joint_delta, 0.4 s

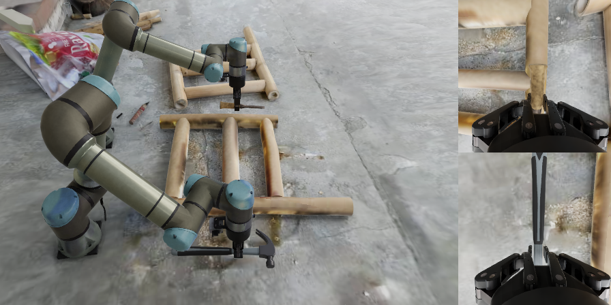R joints 59 -71 103 -122 -91 -22, 556 -459 100, 0 0 -100, 15 99 0, 29. L joints 82 -61 84 -113 -97 1, 675 280 122, -2 -11 -99, 14 98 -11, 28. Camera 445 -1007 1119, 10 70 -71, 99 -15 0

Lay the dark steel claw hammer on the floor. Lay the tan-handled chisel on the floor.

R500500500500500500471 L588482558477571591472
